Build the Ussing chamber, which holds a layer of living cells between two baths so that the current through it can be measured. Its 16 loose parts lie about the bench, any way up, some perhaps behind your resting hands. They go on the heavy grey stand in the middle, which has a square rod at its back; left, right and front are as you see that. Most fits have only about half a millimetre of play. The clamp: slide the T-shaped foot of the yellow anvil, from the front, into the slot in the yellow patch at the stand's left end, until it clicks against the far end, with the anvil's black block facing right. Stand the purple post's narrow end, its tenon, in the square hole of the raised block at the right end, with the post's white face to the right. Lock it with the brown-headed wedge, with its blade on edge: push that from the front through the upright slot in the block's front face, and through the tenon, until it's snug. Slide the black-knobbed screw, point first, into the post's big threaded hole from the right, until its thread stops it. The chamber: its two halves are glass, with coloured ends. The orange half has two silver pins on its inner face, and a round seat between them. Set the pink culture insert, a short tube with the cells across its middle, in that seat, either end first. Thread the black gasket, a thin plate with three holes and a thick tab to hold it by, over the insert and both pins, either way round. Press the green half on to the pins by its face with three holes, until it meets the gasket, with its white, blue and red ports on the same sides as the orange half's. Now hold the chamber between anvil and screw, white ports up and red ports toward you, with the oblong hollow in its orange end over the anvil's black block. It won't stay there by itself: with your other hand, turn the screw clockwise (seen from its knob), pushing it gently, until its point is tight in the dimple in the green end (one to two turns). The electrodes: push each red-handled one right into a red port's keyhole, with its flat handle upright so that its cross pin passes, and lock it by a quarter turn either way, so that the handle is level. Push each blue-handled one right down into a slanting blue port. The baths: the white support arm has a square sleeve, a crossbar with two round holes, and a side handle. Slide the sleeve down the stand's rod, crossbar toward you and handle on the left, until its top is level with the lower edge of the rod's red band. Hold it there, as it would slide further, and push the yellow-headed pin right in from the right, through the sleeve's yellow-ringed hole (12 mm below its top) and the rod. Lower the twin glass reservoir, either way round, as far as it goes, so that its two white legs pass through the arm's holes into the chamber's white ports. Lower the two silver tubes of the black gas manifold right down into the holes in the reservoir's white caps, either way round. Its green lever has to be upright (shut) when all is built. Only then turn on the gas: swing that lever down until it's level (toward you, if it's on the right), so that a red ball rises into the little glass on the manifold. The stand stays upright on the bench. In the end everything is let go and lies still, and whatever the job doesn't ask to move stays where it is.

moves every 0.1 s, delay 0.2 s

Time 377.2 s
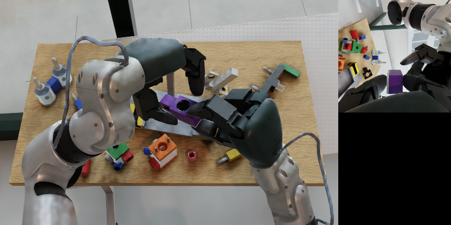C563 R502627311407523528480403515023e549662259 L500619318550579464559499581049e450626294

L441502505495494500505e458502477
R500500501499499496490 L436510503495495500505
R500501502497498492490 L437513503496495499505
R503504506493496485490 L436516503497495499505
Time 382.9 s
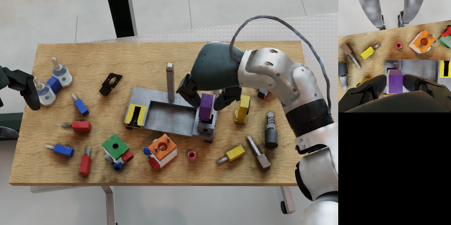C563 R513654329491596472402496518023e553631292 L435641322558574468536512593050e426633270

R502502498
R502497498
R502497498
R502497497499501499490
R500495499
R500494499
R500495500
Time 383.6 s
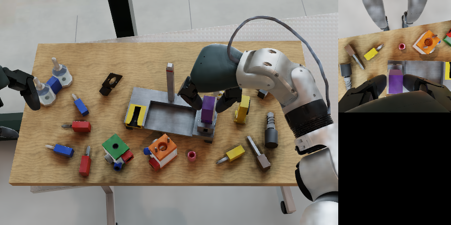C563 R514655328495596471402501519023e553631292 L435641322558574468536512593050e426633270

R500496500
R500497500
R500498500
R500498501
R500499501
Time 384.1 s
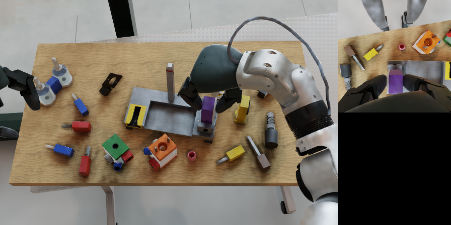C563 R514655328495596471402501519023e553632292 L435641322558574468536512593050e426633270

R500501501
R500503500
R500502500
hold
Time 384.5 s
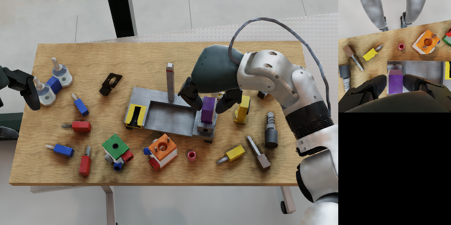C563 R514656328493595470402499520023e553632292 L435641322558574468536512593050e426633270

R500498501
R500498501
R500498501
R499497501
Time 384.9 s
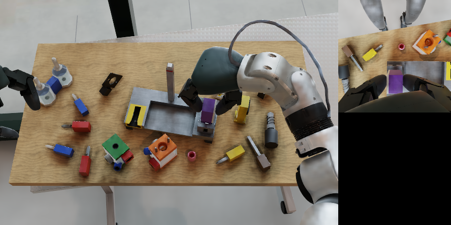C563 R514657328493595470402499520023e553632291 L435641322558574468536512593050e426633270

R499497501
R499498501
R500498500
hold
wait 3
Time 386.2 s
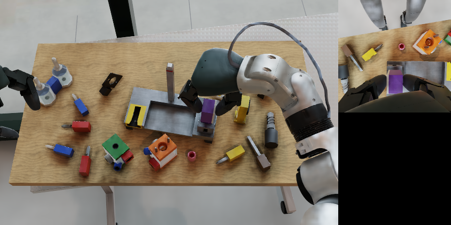C563 R514658328493596471402499519023e553633291 L435641322558574468536512593050e426633270

R499507500
R499507500
R499506500
R499504499
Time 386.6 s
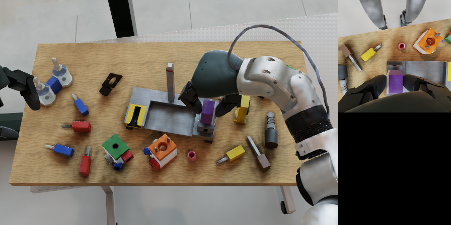C563 R514659328493596472402499520023e553634291 L435641322558574468536512593050e426633270

R499504499
R499503499
R499503499
R499502499
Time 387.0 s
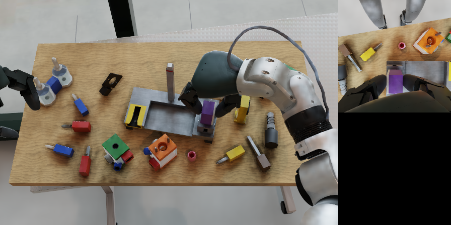C563 R514660328493596472402499520023e553634291 L435641322558574468536512593050e426633270

hold
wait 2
R500501499500500499533
R500501499500500499533
R500496500500500499525
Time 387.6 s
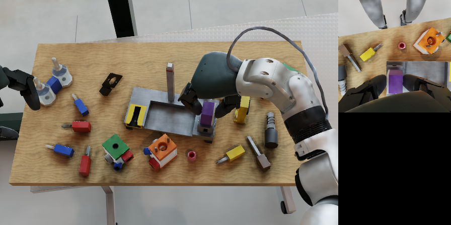C563 R514660328493596471402499520024e553634291 L435641322558574468536512593050e426633270

R501490503500500500517
R502481505501499500511
R503474505502498501508
R508476498507495503489
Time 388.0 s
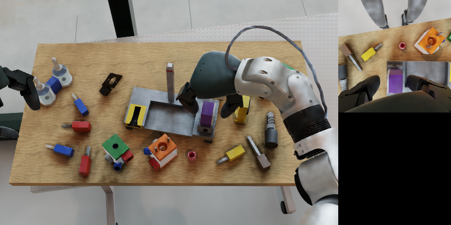C563 R514657329496596472402501519044e554632291 L435641322558574468536512593050e426633270

R514481492511493503488
R523490482517488503493
R527496475520484504500
R536508467524481503500
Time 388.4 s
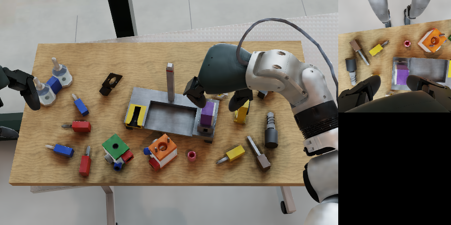C563 R520654325496599484400497509038e560633286 L435641322558574468536512593050e426633270

R540516464528480502500
R540523466529480501500
R538524471528482501500
R535526480525486499500
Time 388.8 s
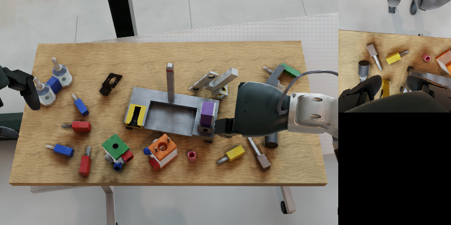C563 R531661314491599507401492487038e568640275 L435641322558574468536512593050e426633270

R534529484521489496500
R528529494516494494500
R514525501514493496500
R502517505509494499500
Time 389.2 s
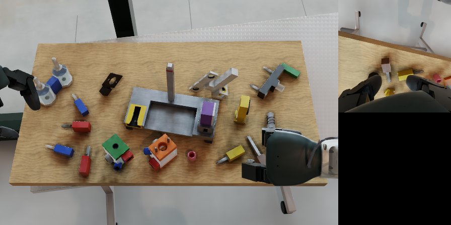C563 R542671308487595529404496471038e570647263 L435641322558574468536512593050e426633270

R501514504504497499500
R500509502
R502505500
R503502499
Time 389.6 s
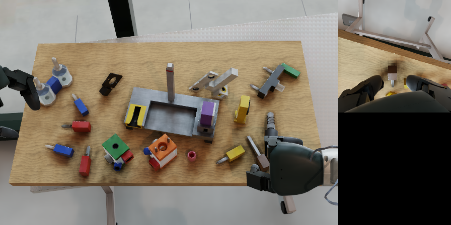C563 R541676310485592536406498465038e574643259 L435641322558574468536512593050e426633270

R504501499
R504501499
R504501499
R502501500
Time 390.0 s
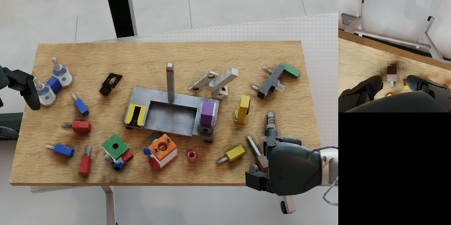C563 R541676310485592536406499465038e574643259 L435641322558574468536512593050e426633270

hold
hold
R501504501500501500500
R501507502500502499500
R501510503
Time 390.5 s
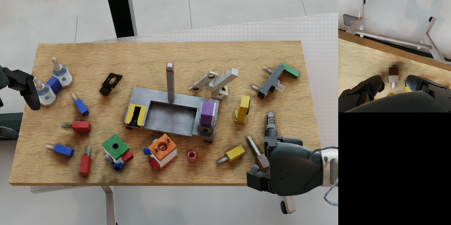C563 R542676310486592536406499466038e574643259 L435641322558574468536512593050e426633270

R500512504
R499509504
R499506503
R500503502500500500488e504492503
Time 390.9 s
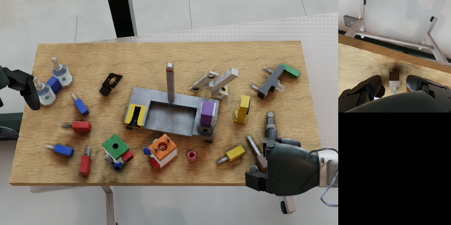C563 R542680311487592536406500467038e574643259 L435641322558574468536512593050e426633270

R500501501500500500488e504492502
R498499500499500502491
R496499500499500503500
R497498500
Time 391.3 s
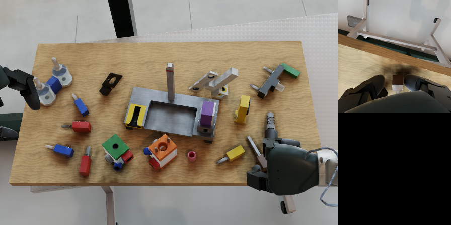C563 R542681311489593536406502467028e575641260 L435641322558574468536512593050e426633270

R498498500
hold
R500499500500500501475
R500500500500500500475
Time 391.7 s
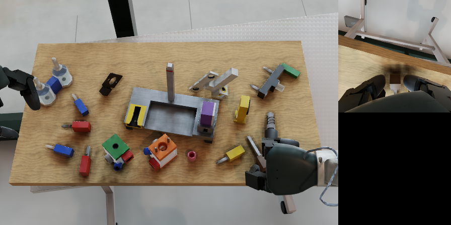C563 R542680311488592536406500467027e575641260 L435641322558574468536512593050e426633270

R500500500500500500485
R500500500500500500489
R500500500500500500489
R500500500500500500489
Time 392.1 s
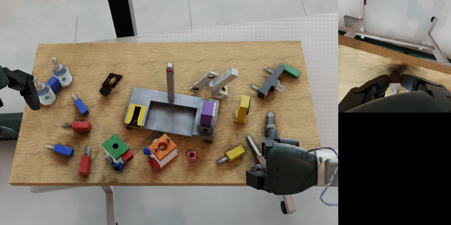C563 R542680311488593536406500467015e575641260 L435641322558574468536512593050e426633270

R500496500
R500491500
R500485500
R500481501e507483502
R500487501e506486501
R498494500
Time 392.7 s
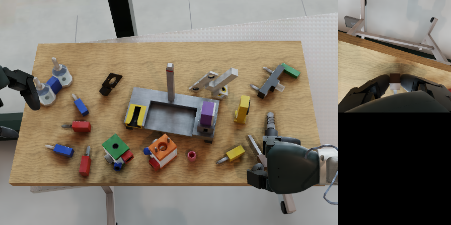C563 R542676311488593536406501467015e576639260 L435641322558574468536512593050e426633270

R496500499
R498499500
hold
hold
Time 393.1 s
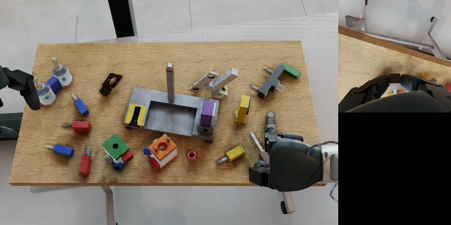C563 R542675311488593536406500467014e577636260 L435641322558574468536512593050e426633270

hold
R498495500501502501490
R497491499501503501490
R487481497501508501490
R478475494501513501490
R460473488502518502490
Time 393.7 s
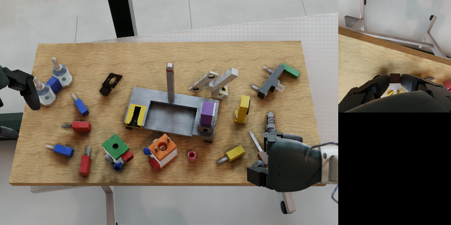C563 R541673311490592537404500472014e577637259 L435641322558574468536512593050e426633270

R448473486503522503490
R443480487503524503490
R445489487502524503490
R455504490501521501490
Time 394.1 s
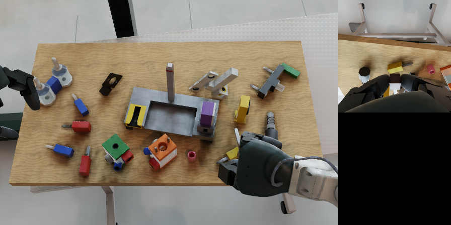C563 R522664306497591541400497500014e571646257 L435641322558574468536512593050e426633270

R466512496502519499490
R481521504503515497490
R489524507503511497490
R497520509503507496490
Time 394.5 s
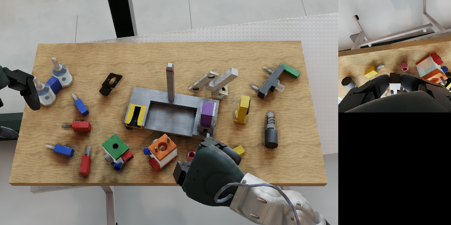C563 R510667304502591541402493520014e561656258 L435641322558574468536512593050e426633270

R498511509503502498490
R499504505e502498504
R499501502e503498504
hold
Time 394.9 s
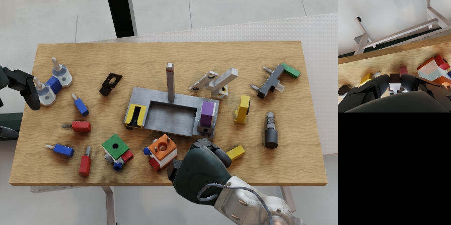C563 R510672307507591542403496525014e558659257 L435641322558574468536512593050e426633270

R497499499
R497499499
R497499499
R498499500
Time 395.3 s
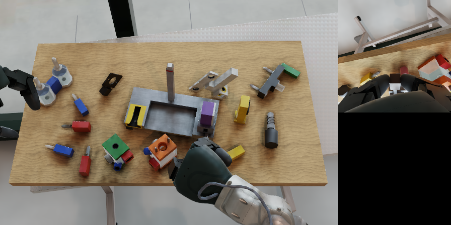C563 R510672307507591542403496525014e558658257 L435641322558574468536512593050e426633270

hold
hold
hold
hold
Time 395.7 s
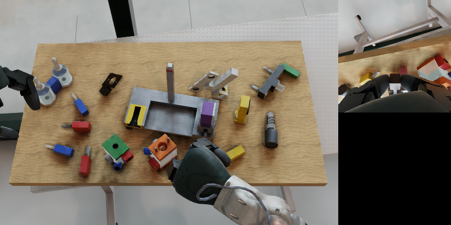C563 R510672308508590543403496525014e558658257 L435641322558574468536512593050e426633270

hold
R498499501
hold
hold
R501502500
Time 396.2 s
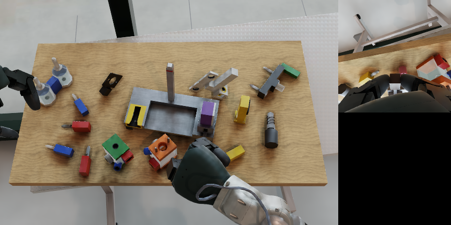C563 R509671308507590544403496524014e558659258 L435641322558574468536512593050e426633270

R501502500
hold
hold
hold
hold
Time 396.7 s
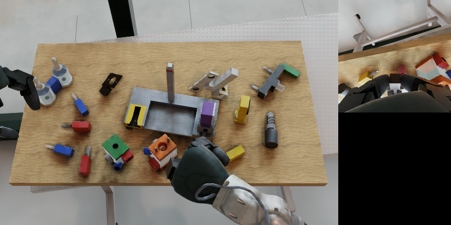C563 R509672308508590543403496525014e558659258 L435641322558574468536512593050e426633270

R501500500
R501500501
hold
R500500502
R501499502
R501499503
R500499503
R500499503
R500500503
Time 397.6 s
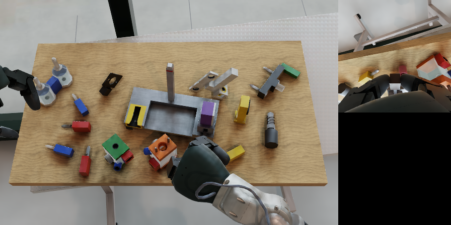C563 R509672309508590543403497525014e558658258 L435641322558574468536512593050e426633270

R500500503
R501500505e504496507
R501498506e505495509
R500499504
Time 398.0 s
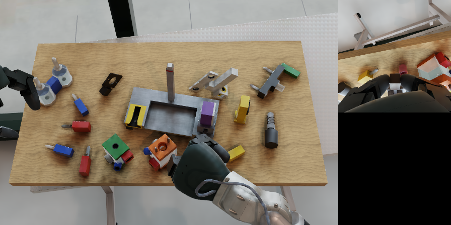C563 R510672310508589544403497525014e558658259 L435641322558574468536512593050e426633270

hold
hold
hold
hold
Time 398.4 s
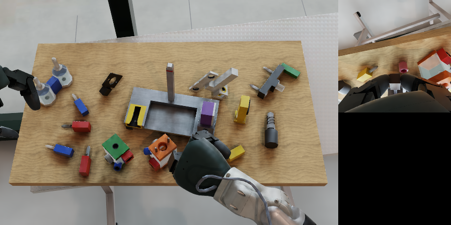C563 R510672311508589544403497525014e559657261 L435641322558574468536512593050e426633270

R499499503
R500499506
R501499507
R502498508
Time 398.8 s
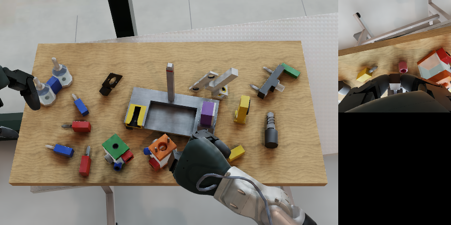C563 R510672312508590543403496525014e559657261 L435641322558574468536512593050e426633270

R503499508
R503500508
R503501508
R502501509
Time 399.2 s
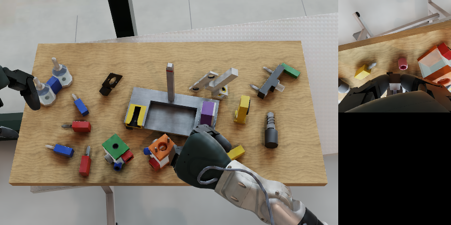C563 R510672314507590543403496525014e559656263 L435641322558574468536512593050e426633270

R501500509
R501499509
R502497510
R503495512502501501490
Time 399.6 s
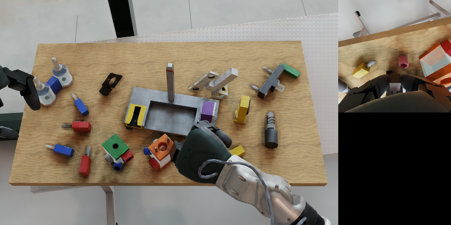C563 R511673316508590542403498523014e559656265 L435641322558574468536512593050e426633270

R503495511503502501490
R503495509503502501490
R503494508503502501490
R503494507503502501490
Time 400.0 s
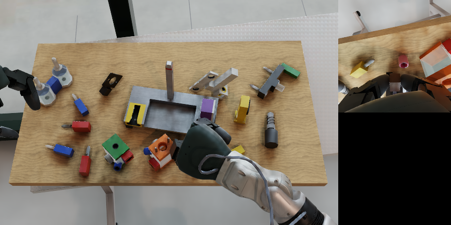C563 R511673317507591541403498523014e559655266 L435641322558574468536512593050e426633270

R503494507503502501490
R503494507503503501490
R503494507503503501490
R502494506502502500490
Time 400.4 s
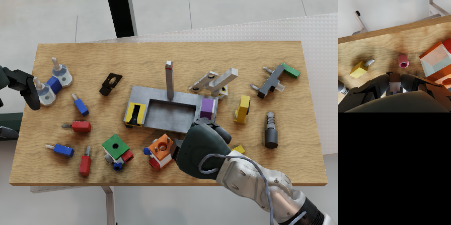C563 R511673318507591542403497523014e559655266 L435641322558574468536512593050e426633270

R502495505
R501497503
hold
hold
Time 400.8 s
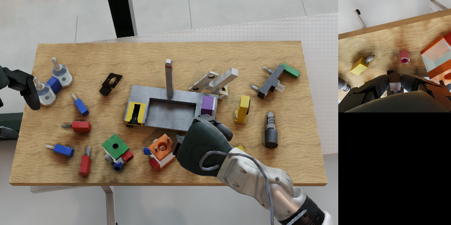C563 R512672319508590543403497524014e559655266 L435641322558574468536512593050e426633270

hold
R500499501501497500490
R501498503501495500490
R501498502500495500490
R500499500499497500490
